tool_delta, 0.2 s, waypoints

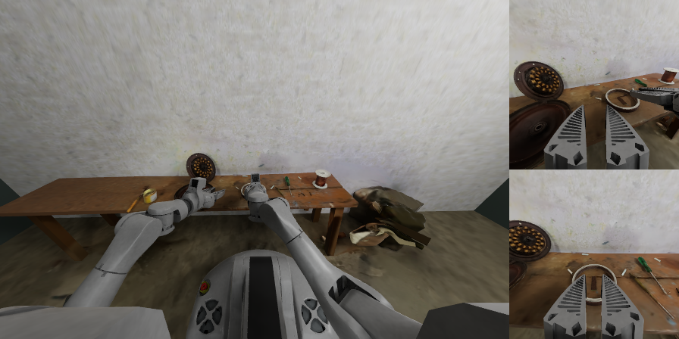R -8 492 647, -5 45 89, 100 -1 6, 37. L -192 469 589, 26 41 88, 96 1 -29, 49. Base. Camera 594, 0 50 86, 100 1 0

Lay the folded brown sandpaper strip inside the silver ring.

done
